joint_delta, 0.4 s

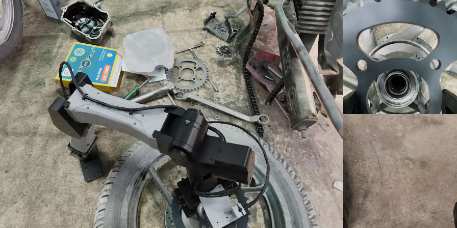R joints -13 77 98 -83 -7 -12, 277 -443 300, 47 1 -88, 1 -100 -1, 98. L joints -47 110 115 -72 16 39, 267 45 222, 4 -46 -89, -100 -2 -4, 79. Camera 152 13 771, 22 46 -86, 91 -42 0

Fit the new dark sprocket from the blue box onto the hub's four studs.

L501525505496499496486
